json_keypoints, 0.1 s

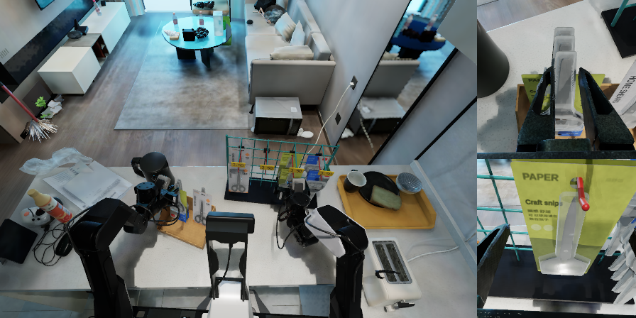R 473 -209 263, 98 -5 -20, -5 -100 0, 101. L 442 259 213, 83 -27 -49, -31 -95 0, 19. Camera -43 -19 1051, 62 2 -79, 6 -100 1
{"right": {"points": [355.9, -203.5, 286.9, 476.2, -149.0, 262.7, 470.4, -269.4, 262.6]}, "left": {"points": [342.2, 291.4, 271.5, 436.0, 240.8, 213.1, 447.9, 277.7, 213.1]}}

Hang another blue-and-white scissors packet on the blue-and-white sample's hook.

{"right": {"points": [354.0, -202.9, 288.4, 474.3, -147.8, 264.8, 468.7, -268.6, 264.4]}, "left": {"points": [341.2, 291.8, 273.5, 438.0, 250.1, 215.5, 444.2, 269.1, 215.5]}}
